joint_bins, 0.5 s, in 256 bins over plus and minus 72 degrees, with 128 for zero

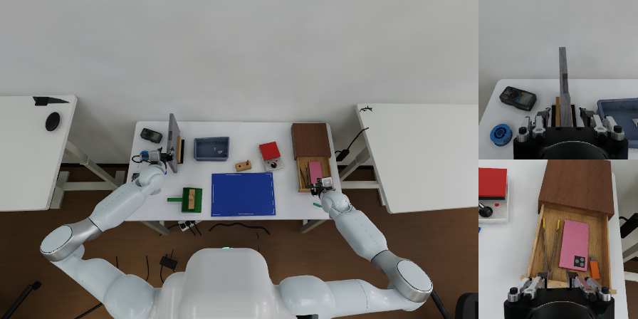R joints -17 7 -43 101 87 -31 17, 484 -462 111, 52 -4 -85, 12 -99 11, 30. L joints -2 -33 50 -99 -100 19 -45, 655 275 215, 76 1 -64, 1 -100 -1, 46. Camera 77 -47 1375, 40 -2 -91, -3 -100 2

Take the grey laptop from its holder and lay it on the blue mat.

128 140 126 94 114 131 107 90 128 128 128 128 128 128 128 143
